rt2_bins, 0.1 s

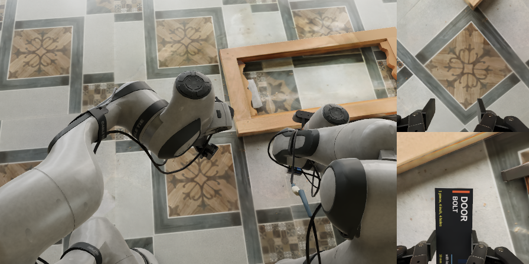R 409 -273 53, 2 1 -100, -15 -99 -1, 49. L 331 82 278, 0 0 -100, -55 -84 0, 62. Camera -2 57 1192, 39 1 -92, 6 -100 1

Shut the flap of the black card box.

0 128 128 126 128 127 128 114 128 128 128 128 128 128 77
